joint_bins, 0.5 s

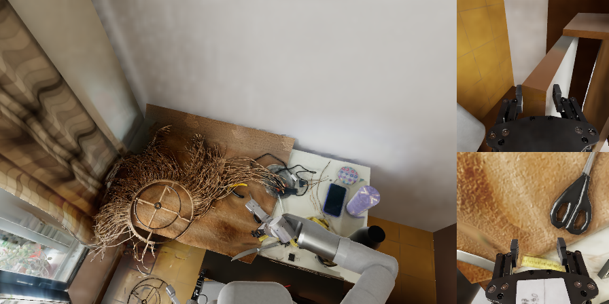R joints 55 43 -82 -109 99 53 -42, 382 -70 58, 27 25 -93, 66 -75 -1, 51. L joints 37 11 10 -69 -89 4 -35, 216 181 -146, 87 -26 -41, 40 -12 91, 39. Camera 53 44 1311, 49 1 -87, 0 -100 -1

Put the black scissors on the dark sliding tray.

133 108 133 158 162 111 93 188 128 128 128 128 128 128 128 0
